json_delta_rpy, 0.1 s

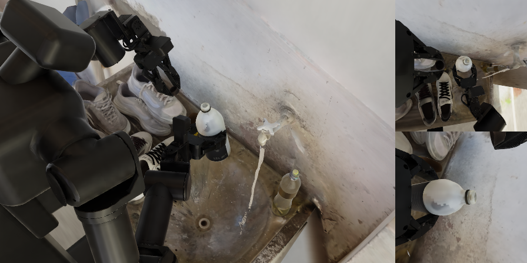R 461 -85 142, 93 17 -33, 26 -94 24, 93. L 397 49 278, 21 -43 -88, -98 -14 -17, 31. Camera -73 -573 1137, 39 42 -82, 73 -68 0

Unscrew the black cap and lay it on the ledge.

{"right": {"position": {"x": 5.7, "y": -4.0, "z": 1.4}, "rotation": {"roll": 1.4, "pitch": 0.2, "yaw": -0.2}, "grip": 0.50}, "left": {"position": {"x": -0.4, "y": 9.6, "z": -4.0}, "rotation": {"roll": -0.6, "pitch": 0.8, "yaw": 1.8}, "grip": 0.00}}
